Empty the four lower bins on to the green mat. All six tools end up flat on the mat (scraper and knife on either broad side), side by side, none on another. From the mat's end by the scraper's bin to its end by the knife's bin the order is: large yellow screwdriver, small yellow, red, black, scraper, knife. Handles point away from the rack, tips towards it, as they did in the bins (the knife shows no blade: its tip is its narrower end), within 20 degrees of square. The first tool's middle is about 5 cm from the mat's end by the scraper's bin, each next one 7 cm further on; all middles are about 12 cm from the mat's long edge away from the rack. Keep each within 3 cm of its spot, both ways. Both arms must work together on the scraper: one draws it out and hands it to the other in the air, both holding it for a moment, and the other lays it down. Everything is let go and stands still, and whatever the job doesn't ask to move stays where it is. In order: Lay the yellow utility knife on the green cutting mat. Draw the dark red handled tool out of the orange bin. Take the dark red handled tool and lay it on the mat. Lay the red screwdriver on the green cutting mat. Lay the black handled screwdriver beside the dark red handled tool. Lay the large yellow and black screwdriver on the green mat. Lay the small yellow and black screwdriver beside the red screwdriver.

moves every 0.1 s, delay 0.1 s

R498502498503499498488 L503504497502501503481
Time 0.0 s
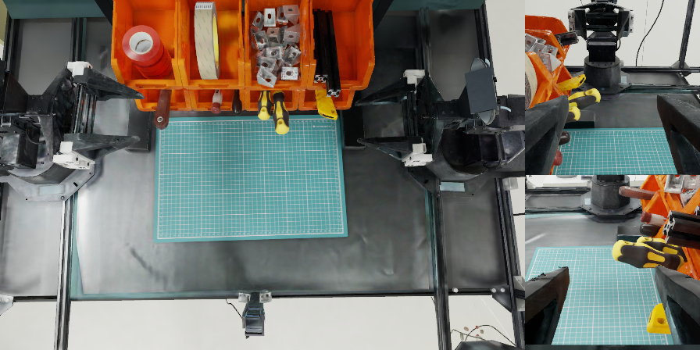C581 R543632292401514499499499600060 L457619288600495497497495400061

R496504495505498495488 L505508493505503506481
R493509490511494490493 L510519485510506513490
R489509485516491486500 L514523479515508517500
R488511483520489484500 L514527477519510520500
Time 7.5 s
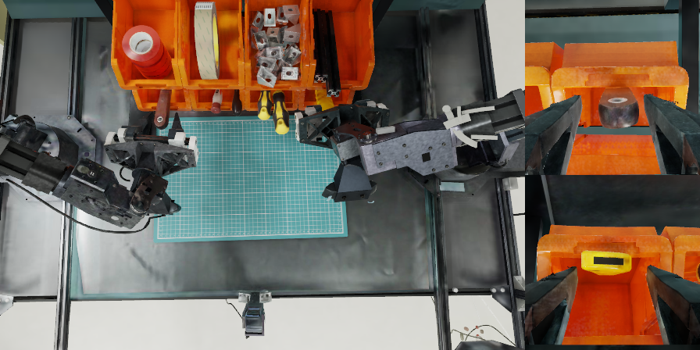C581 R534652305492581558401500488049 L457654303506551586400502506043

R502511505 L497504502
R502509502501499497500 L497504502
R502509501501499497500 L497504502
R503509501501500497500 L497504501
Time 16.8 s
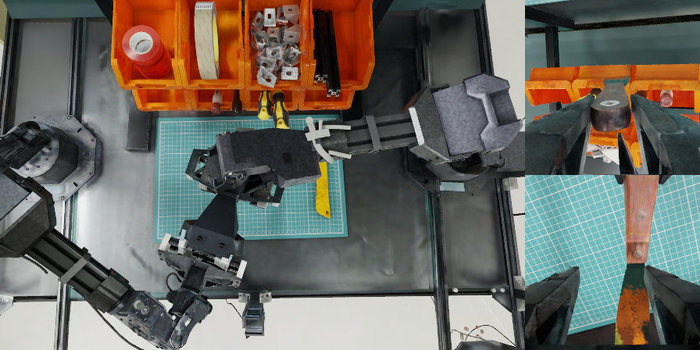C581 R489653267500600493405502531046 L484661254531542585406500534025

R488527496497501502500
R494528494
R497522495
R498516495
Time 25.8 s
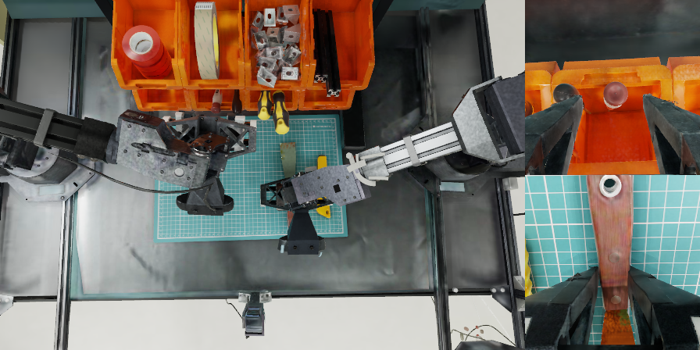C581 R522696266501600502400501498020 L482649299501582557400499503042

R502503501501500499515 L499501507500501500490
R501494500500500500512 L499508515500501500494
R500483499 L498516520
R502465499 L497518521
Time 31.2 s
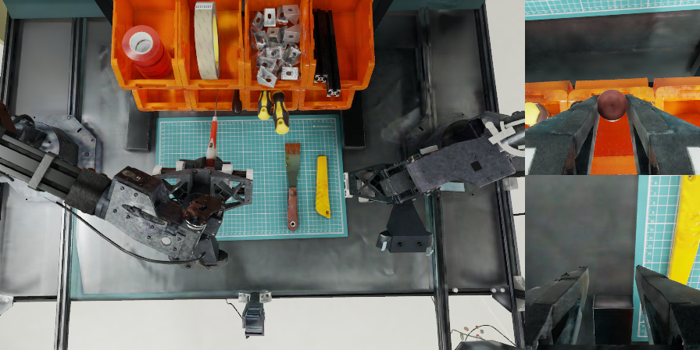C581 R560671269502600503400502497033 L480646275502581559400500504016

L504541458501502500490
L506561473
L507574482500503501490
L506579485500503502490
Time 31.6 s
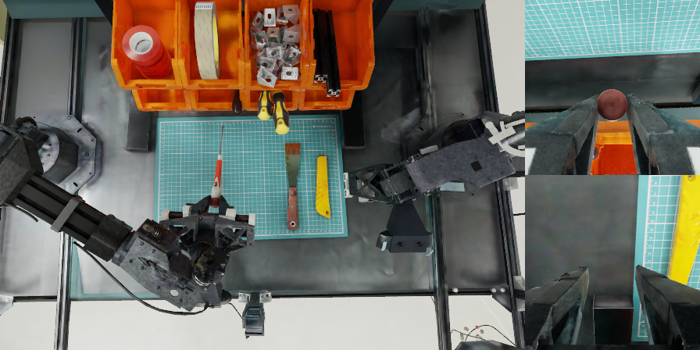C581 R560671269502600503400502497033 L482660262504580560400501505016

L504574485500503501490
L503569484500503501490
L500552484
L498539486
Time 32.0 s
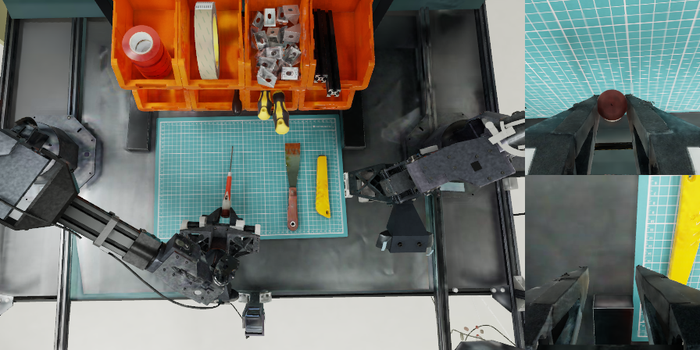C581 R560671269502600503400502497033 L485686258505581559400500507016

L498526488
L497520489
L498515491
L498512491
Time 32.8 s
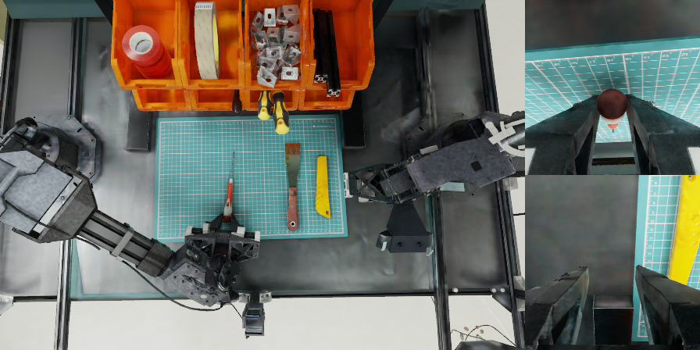C581 R560671269502600503400502497033 L485694256504579561400500508016

L498503492
L498503493
L498503493
L498503493
L498503493
L498503493
L498502494
L498501494
L499501494
L499501494
L499501495
L499501495
L499501495
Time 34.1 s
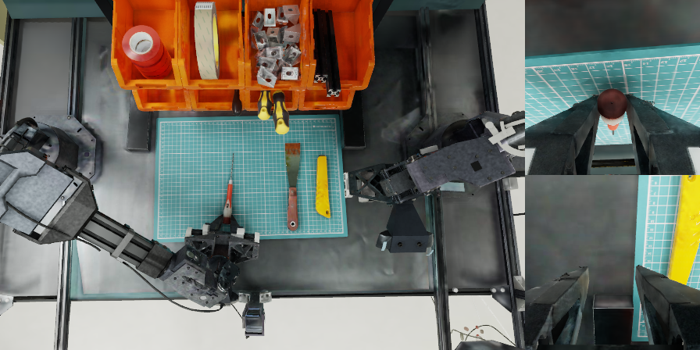C581 R560671269502600503400502497033 L484694255504580560400500508016

L499500497
hold
hold
hold
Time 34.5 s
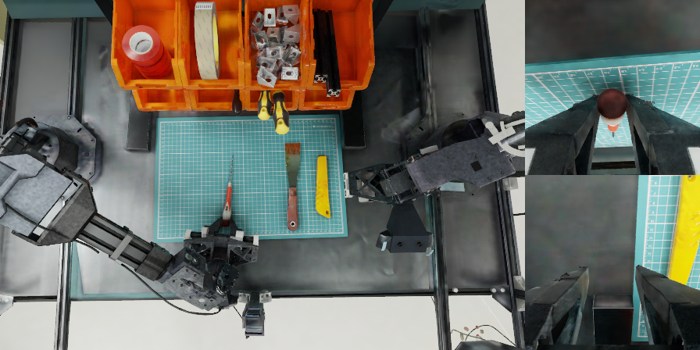C581 R560671269501600503400502497033 L484695254505580560400499508016

hold
hold
L501499501501500500518
L501500501500500500518
L501500501500500500514
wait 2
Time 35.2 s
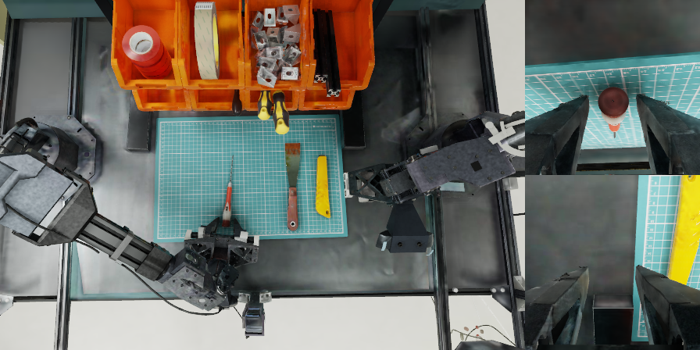C581 R560671269501600503400502497033 L484695254505580559400500509033

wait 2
L500493504
L500487505
L501470513
L502454520
L506443539499496498500
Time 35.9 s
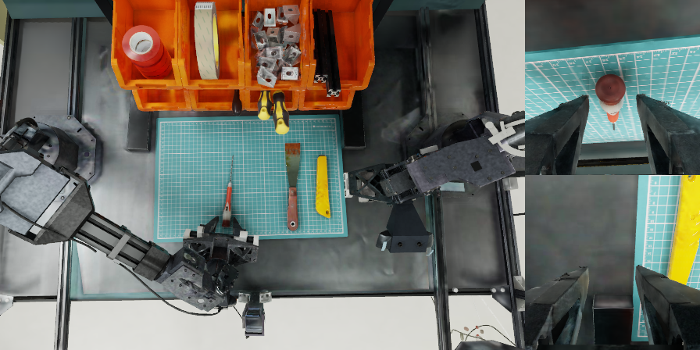C581 R560671269501600503400502497033 L484691255505580560400499510033

L509442555499494499500
L511442565499492499500
L510443567499492499500
L510443563499493499500
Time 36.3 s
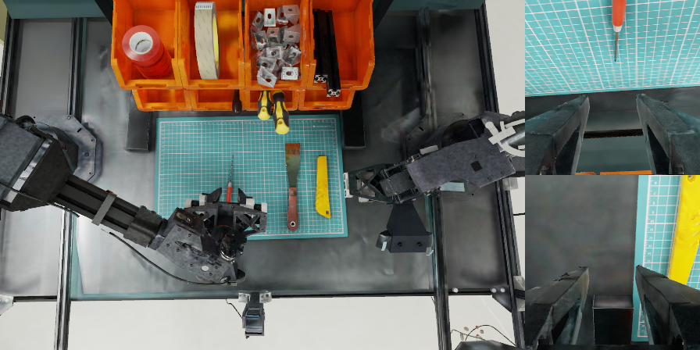C581 R560671269501600503400502497033 L488670274500581559400498503033

L511443560499493498500
L510448552499494498500
L508455545499495498500
L505466531499496498500
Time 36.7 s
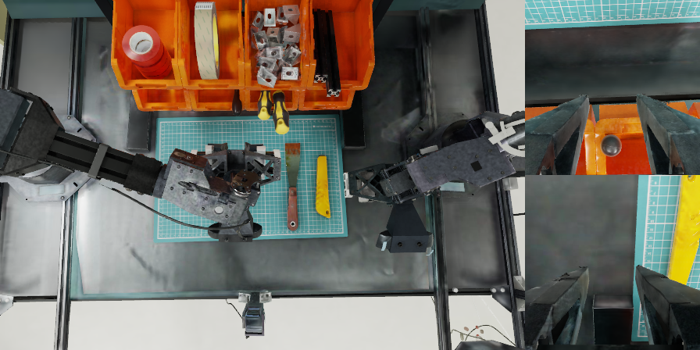C581 R560671269501600503400502497033 L492656290497582558400498498033

L503476521499497498500
L501484512
L500488507
L499491505
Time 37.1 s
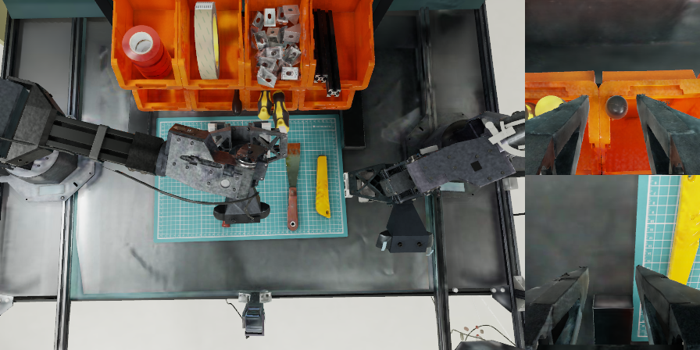C581 R560671269501600503400502497033 L493651296496582557400498495033

L499492504
L499492505
L499492505
L499492504
L500494504
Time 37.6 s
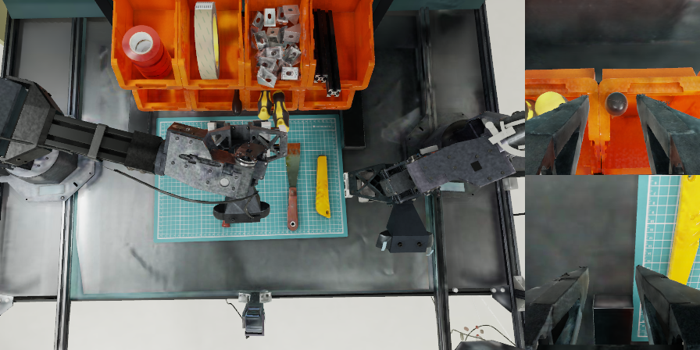C581 R560671269501600503400502497033 L493650296496582557400499495033

L500496503
L500497502
L500498501
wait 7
L499502505
L499506509
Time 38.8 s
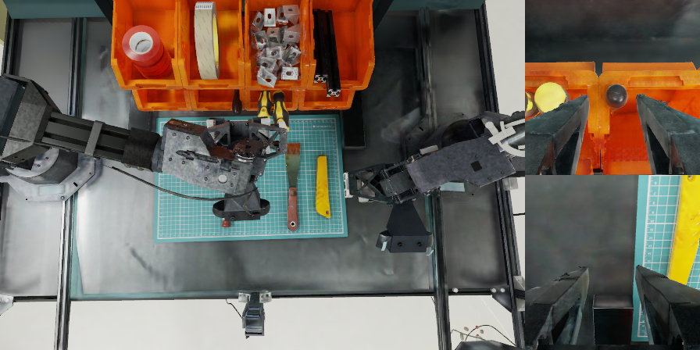C581 R560671269501600503400502497033 L493649297497582557400500495033

L497512516500501500500
L496518521500502501500
L495518520
L495516518
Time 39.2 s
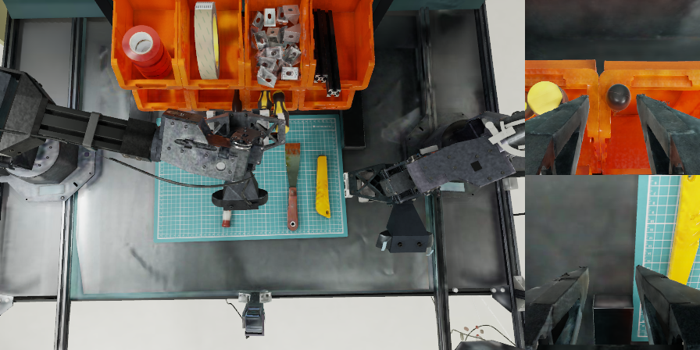C581 R560671269501600503400502497033 L493651302499583556400501496033

L496513511
L497510508
L497508504
L497507502
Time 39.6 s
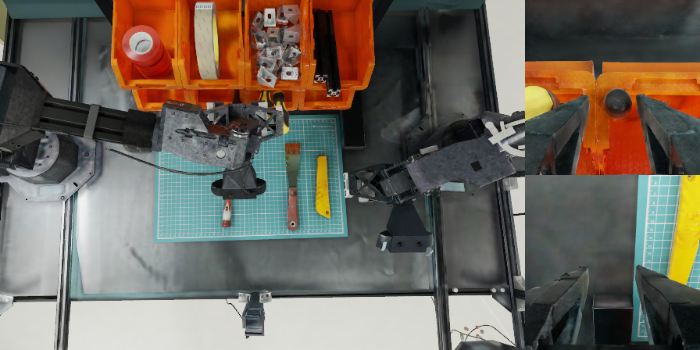C581 R560671269501600503400502497033 L493654306499583556400501496033

L497505500
L497505500
L497505500
L497505500
L497505500
L498504500
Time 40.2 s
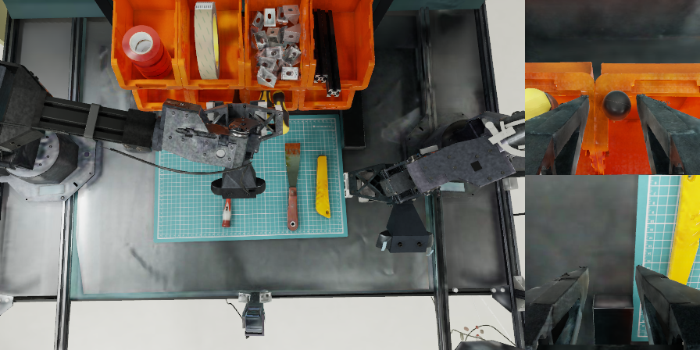C581 R560671269501600503400502497033 L492655306498583556400501496033

L499503500
L499502500
L499502500
L499502500
L499502500
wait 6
L500501500501500500467
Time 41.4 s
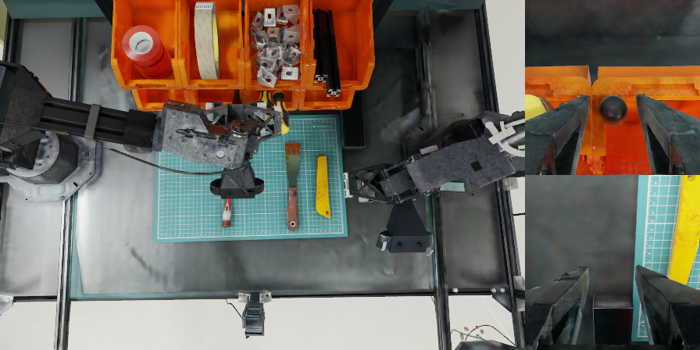C581 R560671269501600503400502497033 L492655306498583556400500496033

L500501500500501500467
L500500500500501500481
L500500499500500500482
L500500499500500500482
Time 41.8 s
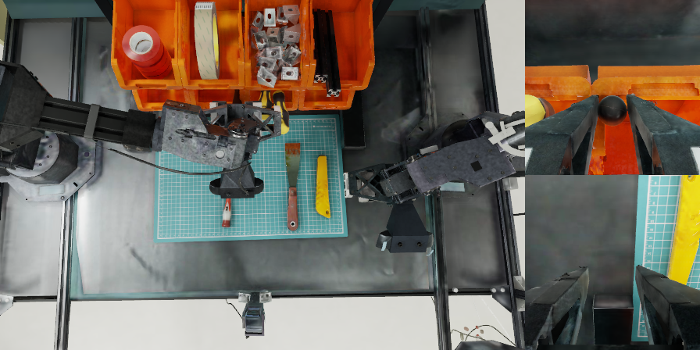C581 R560671269501600503400502497033 L492655307498582557400500497019

L501498494
L501496489
L502491474
L504486460
L505485441
L506486431
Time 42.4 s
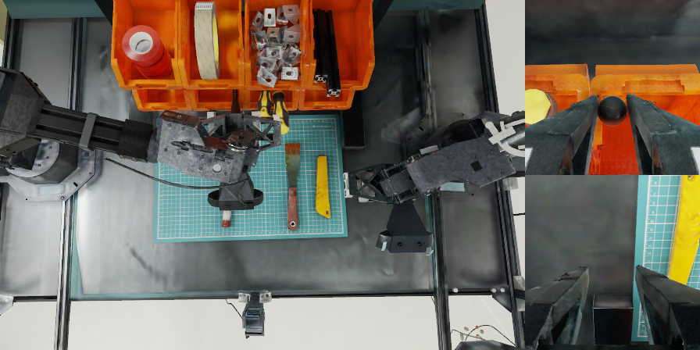C581 R560671269501600503400502497033 L491651299498582557400500496019

L506488424
L505491422
L510510437499500501490
L515527452498498500490
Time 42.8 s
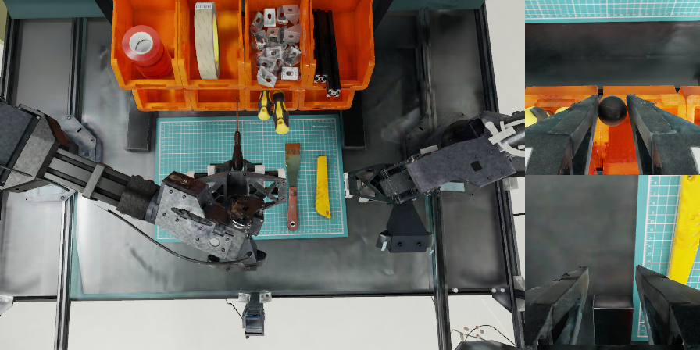C581 R560671269501600503400502497033 L493647274498582557400500497019

L522549472496497500490
L526561483495496500490
L528568488495496500490
L529570492495495500490
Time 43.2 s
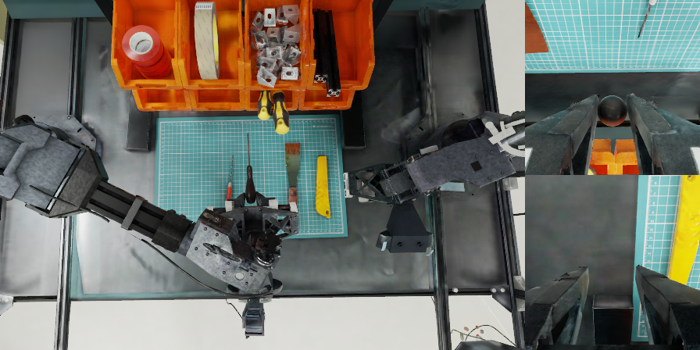C581 R560671269501600503400502497033 L499664264496584554400499494019

L526564492496495499490
L522558492496496499490
L514542490497498499490
L508531489
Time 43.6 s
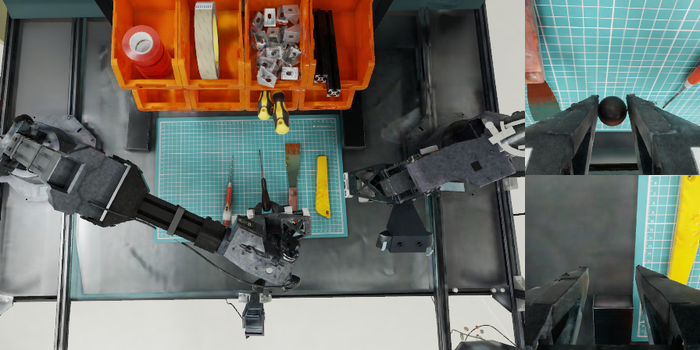C581 R560671269501600503400502497033 L507686261493586551401499489019

L505520490
L503518490
L502515490
L501511491
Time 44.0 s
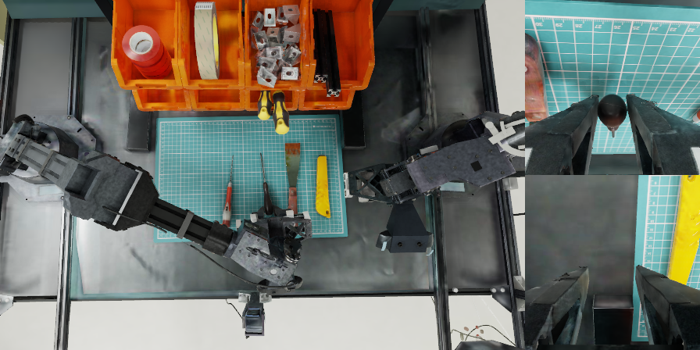C581 R560671269501600503400502497033 L508693260493586551401499488019

L501506492
L501504492
L501503492
L501502492
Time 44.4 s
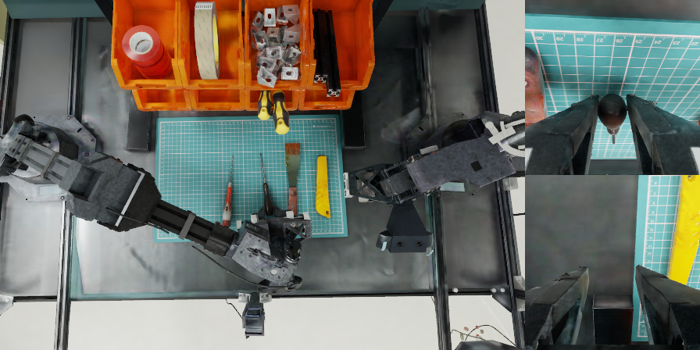C581 R560671269501600503400502497033 L508694260493586551401499488019

L500503492
L500502492
L501502492
L500502493
L500502493
L500502493
L500503493
L500502493
L500502493
L500502493
L500502493
L500502493
L500502494
L500501494
L500501494
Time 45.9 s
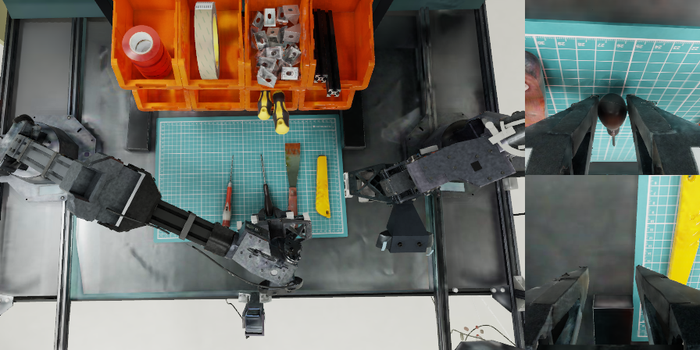C581 R560671269501600503400502497033 L508695259493586550401499487019

L500501496
L500500498
hold
hold
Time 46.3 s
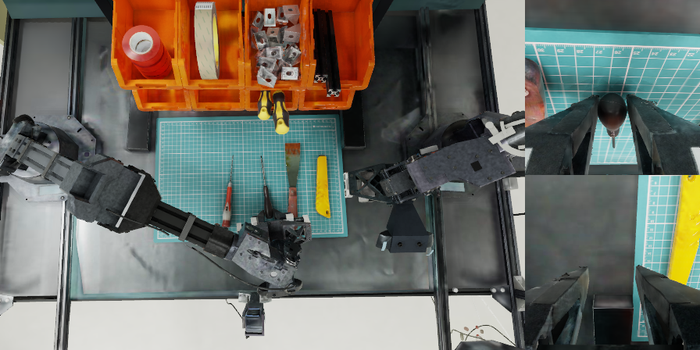C581 R560671269501600503400502497033 L508695258493587549401499488019

L500499499500500500525
L500499499500500500525
L500499499500500499519
hold
hold
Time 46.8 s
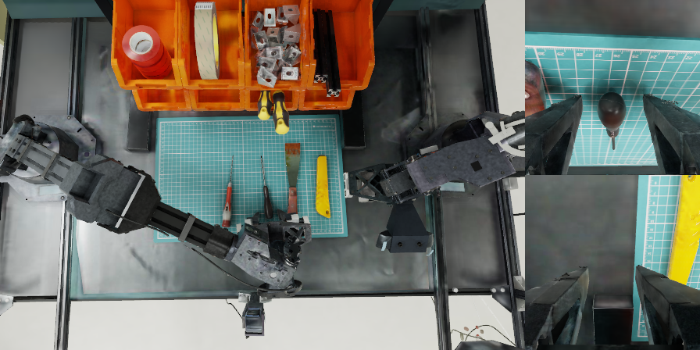C581 R560671269501600503400502497033 L508695258494587549401500488042

L499499502
L499499503
L499493504
L499487506
L500471511
L501456516
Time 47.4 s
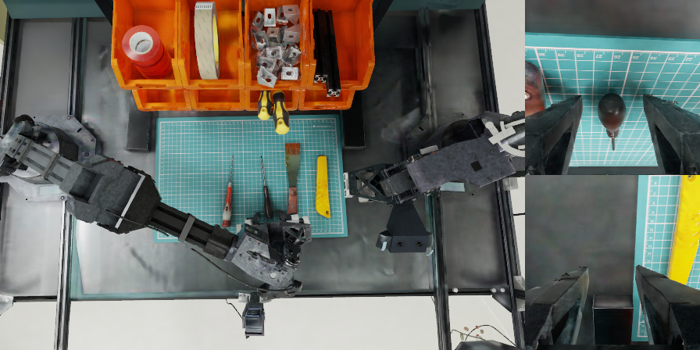C581 R560671269501600503400502497033 L508695258493587549401499488042

L505440528501500496500
L509431539501500493500
L509428546502500491500
L508429547502500491500
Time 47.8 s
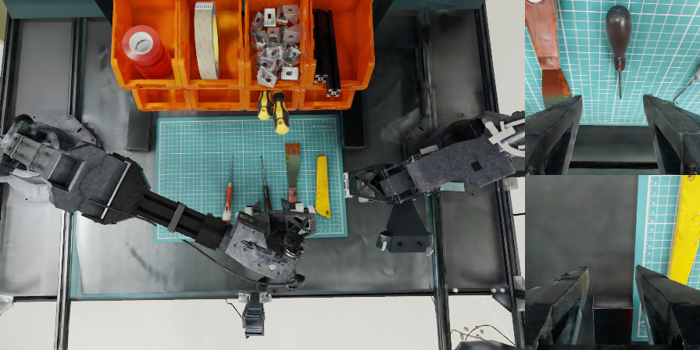C581 R560671269501600503400502497033 L510678265497587550400503490042

L507432546502500492500
L506433544503500492500
L506440539502500493500
L505445534502500493500
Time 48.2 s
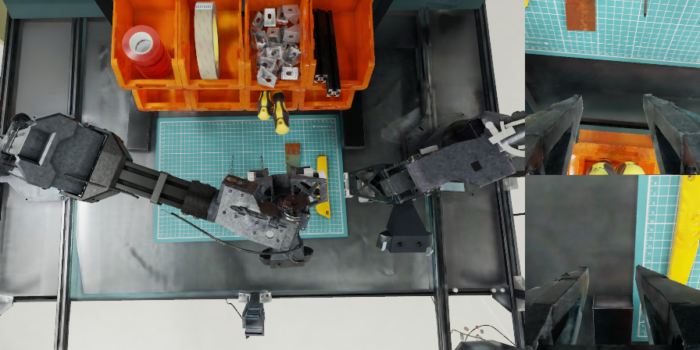C581 R560671269501600503400502497033 L512658278505585552401510493042

L503459525501499494500
L502468519501499495500
L501478512500499496500
L500483509500499497500
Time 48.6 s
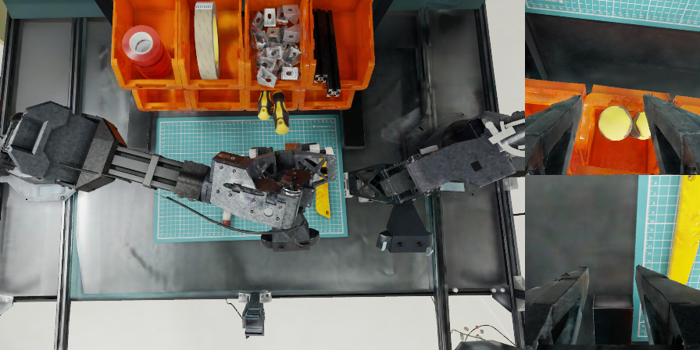C581 R560671269501600503400502497033 L514648284508584553401514493042

L500487507500499497500
L500487507500499497500
L500487507500499497500
L499487508500499497500
L499488508
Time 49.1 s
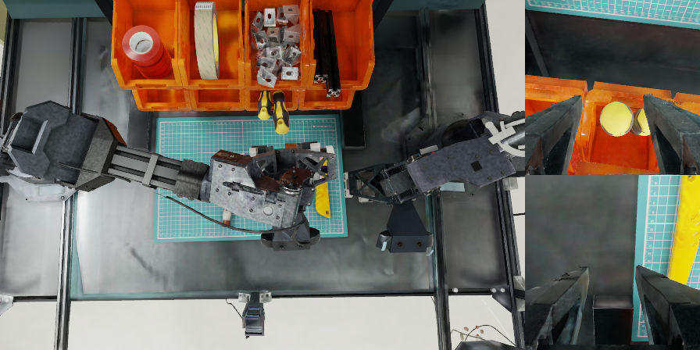C581 R560671269501600503400502497033 L514647285509584553401514494042

L499489508
L499490508
L498491508
L498491508
L498491508
L499492508
L499492508
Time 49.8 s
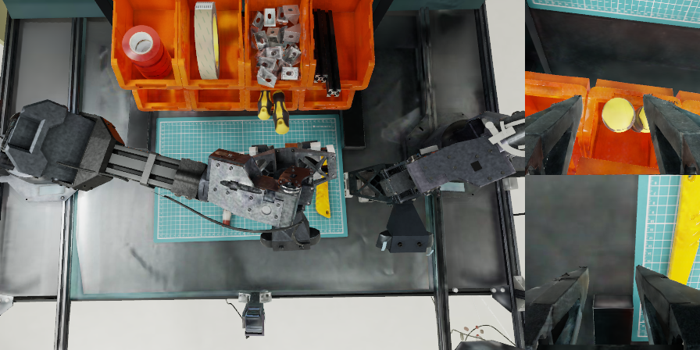C581 R560671269501600503400502497033 L514646285510584553401515494042

L499493506
L499493505
L499493505
L499493505
L499493505
L499494505
L499495505
L499494505
L499494505
L499494505
L499494505
L499494505
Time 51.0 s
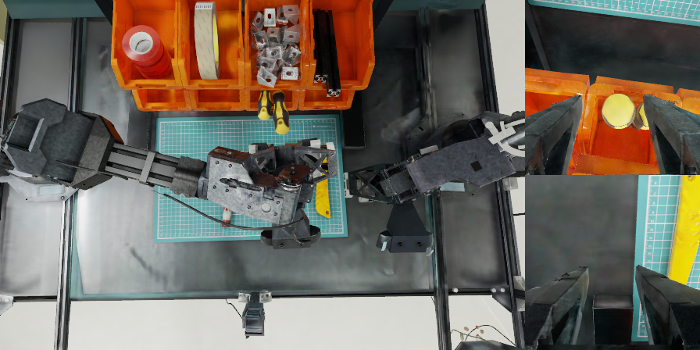C581 R560671269501600503400502497033 L514646285510584553401516493042

L499496504
L499498502
hold
hold
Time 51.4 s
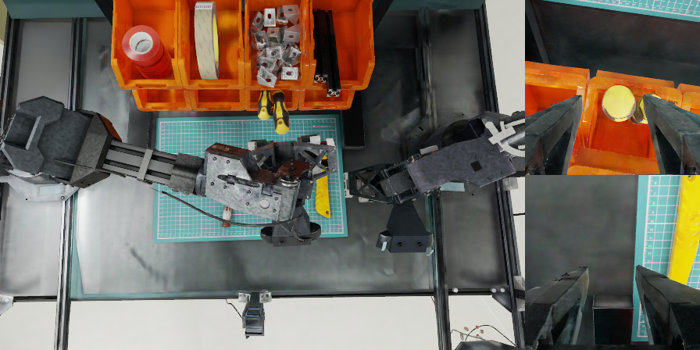C581 R560671269501600503400502497033 L514644286510584553402517493042

hold
L500500503500498497500
L500499505500496494500
L499506513500496494500
L499512519500497495500
L500515522500498497500
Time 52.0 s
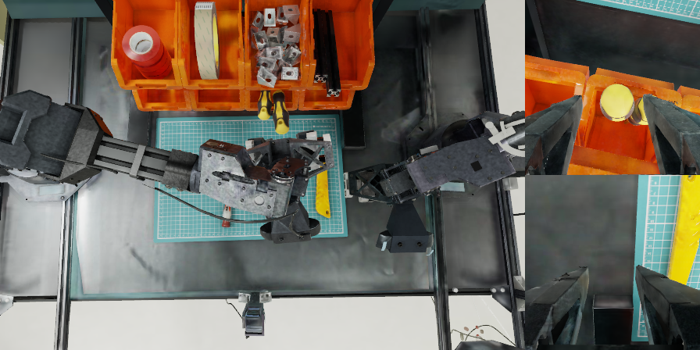C581 R560671269501600503400502497033 L513645289513584553403522490042

L500515521
L500511515
L500508508
L500504502
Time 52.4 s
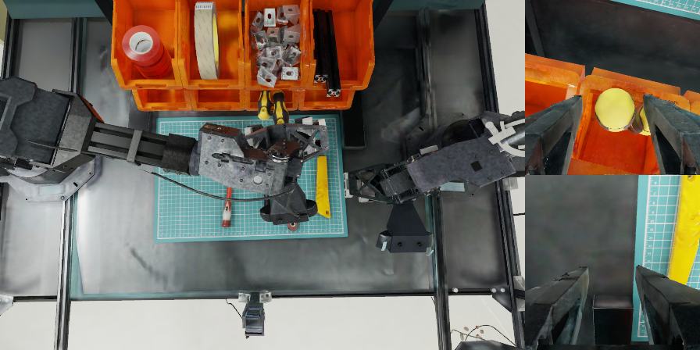C581 R560671269501600503400502497033 L513650295514583553403523488042

L500502500
hold
hold
L501502500
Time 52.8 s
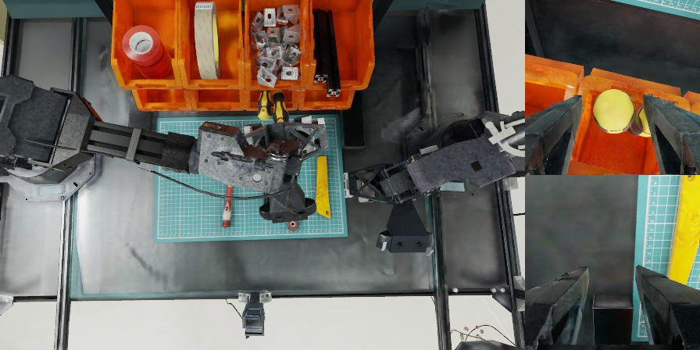C581 R560671269501600503400502497033 L513650296514583553404524488042

hold
L500501500500500500460
L500502500500499500460
L500501500500499500473
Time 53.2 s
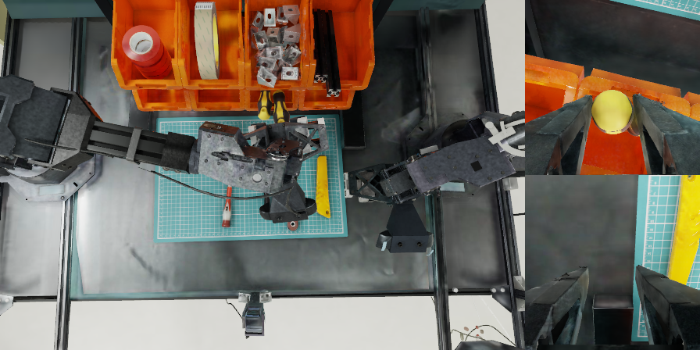C581 R560671269501600503400502497033 L513650296514583553404524488027

L500501500500500500473
L500501500500500500473
L501499495
L501496490
L502489475
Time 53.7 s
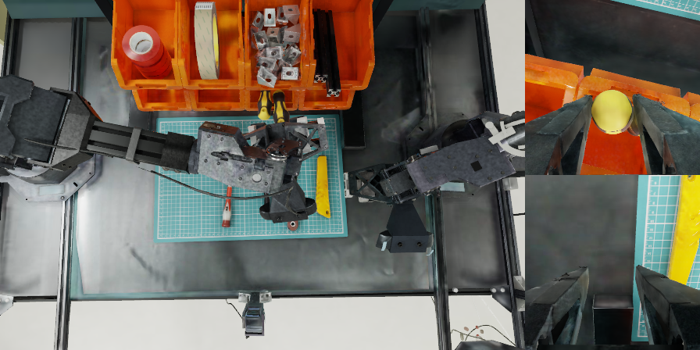C581 R560671269501600503400502497033 L513650296514583554404524488027

L504485462
L500484444504506500490
L495485433507510501490
L486484427510514501490
